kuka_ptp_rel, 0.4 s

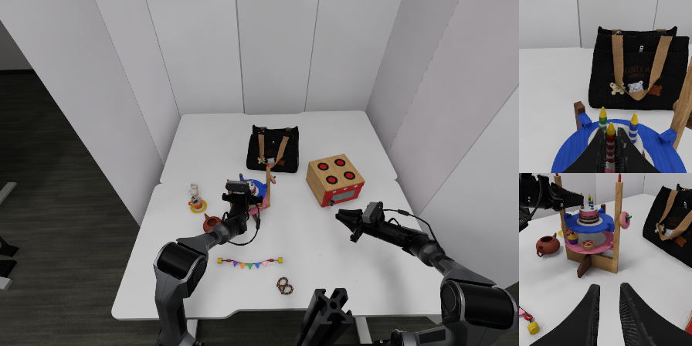R joints -13 85 -40 -82 -60 49, 350 -176 245, 58 78 -24, 80 -60 -1, 15. L joints -26 104 -61 -36 -32 27, 505 143 211, 96 -12 -26, -12 -99 0, 6. Camera -129 78 961, 68 1 -73, 0 -100 -2

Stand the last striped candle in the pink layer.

R: GRIP(14.3)
L: PTP_REL {A1 0.06, A2 0.57, A3 0.15, A4 0.50, A5 -0.39, A6 -0.59}
L: GRIP(0.0)
